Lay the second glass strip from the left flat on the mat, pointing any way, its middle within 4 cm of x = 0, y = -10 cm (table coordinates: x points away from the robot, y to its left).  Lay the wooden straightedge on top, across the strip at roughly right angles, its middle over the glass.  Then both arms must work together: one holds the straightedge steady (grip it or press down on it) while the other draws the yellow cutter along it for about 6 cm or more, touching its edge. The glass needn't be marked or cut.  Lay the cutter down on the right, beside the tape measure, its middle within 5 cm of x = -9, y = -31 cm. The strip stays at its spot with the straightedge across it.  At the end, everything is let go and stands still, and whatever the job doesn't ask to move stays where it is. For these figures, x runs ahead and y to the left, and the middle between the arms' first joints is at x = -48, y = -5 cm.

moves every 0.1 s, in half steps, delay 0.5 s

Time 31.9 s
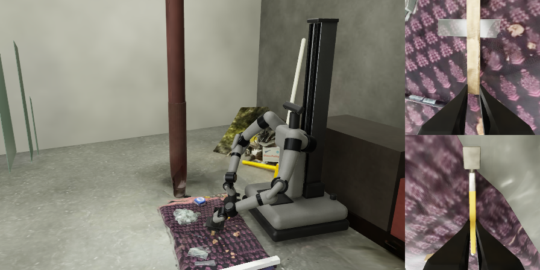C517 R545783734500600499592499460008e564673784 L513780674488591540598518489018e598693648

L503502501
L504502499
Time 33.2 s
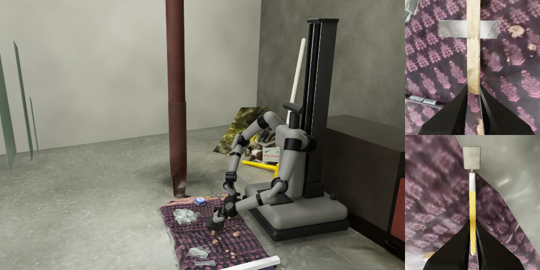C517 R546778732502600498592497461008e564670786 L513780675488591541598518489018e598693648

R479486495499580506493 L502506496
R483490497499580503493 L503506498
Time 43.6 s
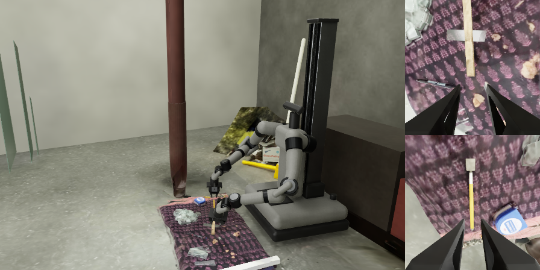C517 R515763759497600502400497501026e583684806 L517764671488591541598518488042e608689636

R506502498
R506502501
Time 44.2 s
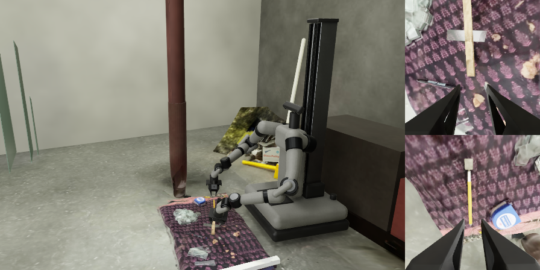C517 R516763759499600502400499501026e583683806 L517764671488591541598518488042e608689636

hold
hold
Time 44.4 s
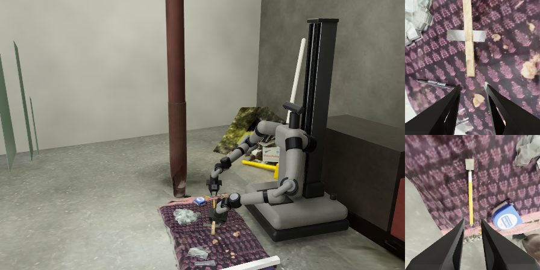C517 R517764759499600502400499501026e583683806 L517764671488591541598518488042e608689636

hold
hold
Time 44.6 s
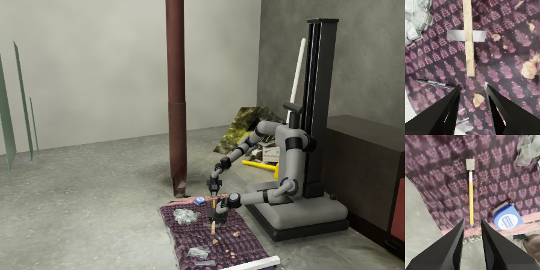C517 R517764759499600502400499501026e583683806 L517764671488591541598518488042e608689636

hold
hold
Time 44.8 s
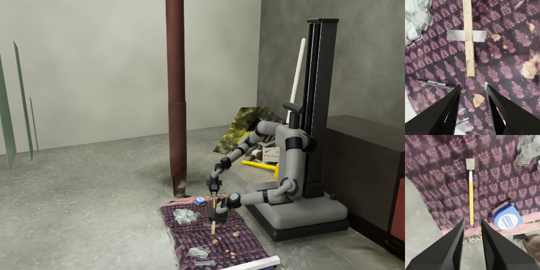C517 R517764760499600502400499501026e583683806 L517764671488591541598518488042e608689636

hold
hold
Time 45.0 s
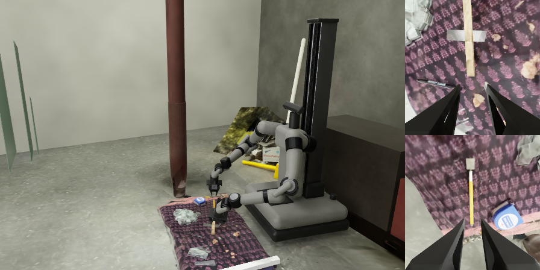C517 R517764760499600502400499501026e583683806 L517764671488591541598518488042e608689636

hold
hold
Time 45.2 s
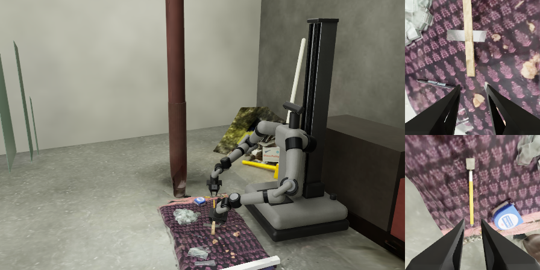C517 R517764760499600502400499501026e583683806 L517764671488591541598518488042e608689636

done
